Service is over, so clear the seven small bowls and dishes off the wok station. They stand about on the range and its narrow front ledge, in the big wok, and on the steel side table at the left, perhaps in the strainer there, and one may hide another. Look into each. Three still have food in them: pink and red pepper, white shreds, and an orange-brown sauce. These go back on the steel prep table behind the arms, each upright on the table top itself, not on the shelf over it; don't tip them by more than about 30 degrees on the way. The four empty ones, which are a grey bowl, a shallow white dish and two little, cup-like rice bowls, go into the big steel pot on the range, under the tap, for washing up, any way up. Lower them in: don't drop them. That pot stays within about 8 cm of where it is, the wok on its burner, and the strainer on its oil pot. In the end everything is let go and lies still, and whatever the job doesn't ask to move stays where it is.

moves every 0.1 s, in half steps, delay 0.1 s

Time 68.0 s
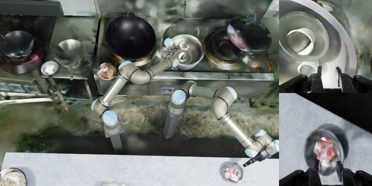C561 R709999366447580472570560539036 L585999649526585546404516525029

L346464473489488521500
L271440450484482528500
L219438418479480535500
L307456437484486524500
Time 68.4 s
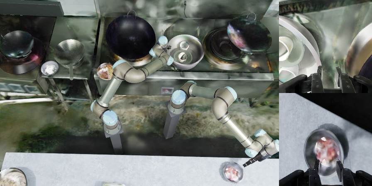C561 R709999366447580472570560539036 L556999643510591540401504516029

L300460420484486524500
L282468399482486526500
L305470409484488524500
L333474411487490520500
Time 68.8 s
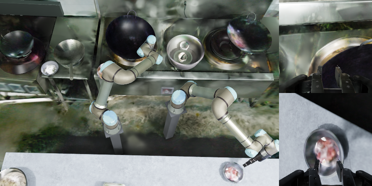C561 R709999366447580472570560539036 L516993626491595529401488508029

L359486414487492516500
L354486410487492516500
L435490460495496507500
L483496489
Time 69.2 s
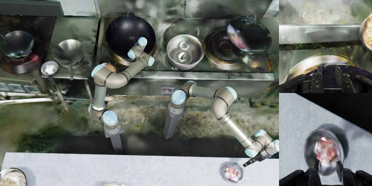C561 R709999366447580472570560539036 L492991612480596521402479504029

L498496500
L500496500
L500496500
L500496500
L500496500
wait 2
L446546496497492508500
L324646472490476527500
L334638473490478525500
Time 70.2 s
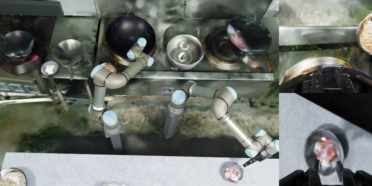C561 R709999366447580472570560539036 L485995611476595520403475501029

L281672437485472532500
L324630436486478526500
L345614439487480522500
L458530482497494506500
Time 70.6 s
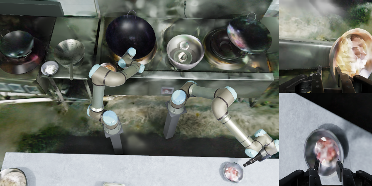C561 R709999366447580472570560539036 L449999601456590506410457489029

L498504498
L498504498
hold
hold
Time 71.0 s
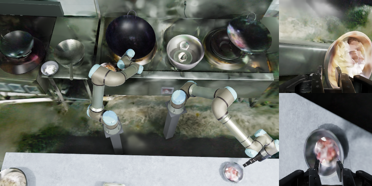C561 R709999366447580472570560539036 L446999600455589506411456488029

L490524502498500502500
L473562508494500501500
L464580511492500501500
L475556506
L492520501
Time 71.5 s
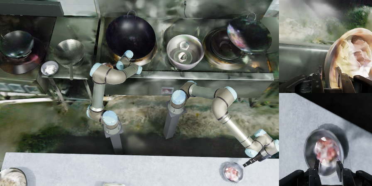C561 R709999366447580472570560539036 L442999601455589503411456489029

hold
hold
hold
L500504500500500500487
L498504500500500500487
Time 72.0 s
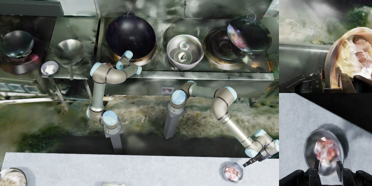C561 R709999366447580472570560539036 L442999601455589502411456489029

L498506500500500500488
L498504500
L498506500
L496506499
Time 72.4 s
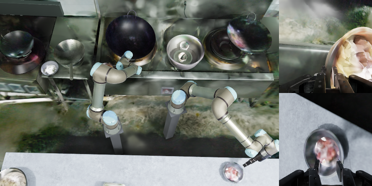C561 R709999366447580472570560539036 L442999601455589503411456489016

L496508499
L500500500
L500500500
hold
